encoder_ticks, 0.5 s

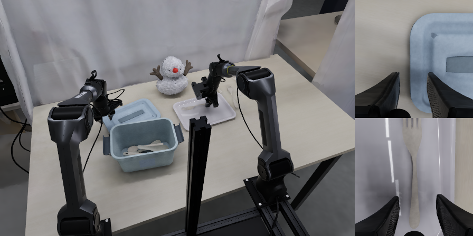R joints 3 127 -92 5 45 -91, 482 -263 36, 24 7 -97, 97 2 24, 45. L joints -15 124 -94 7 52 -32, 465 206 70, 24 4 -97, 26 -97 2, 34. Camera -323 118 838, 66 -20 -72, -29 -96 0
2081,3495,1003,2109,2562,1012,45,1882,3458,984,2124,2636,1682,34

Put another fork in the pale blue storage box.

2083,3513,1014,2111,2533,1009,45,1882,3458,984,2124,2636,1682,35
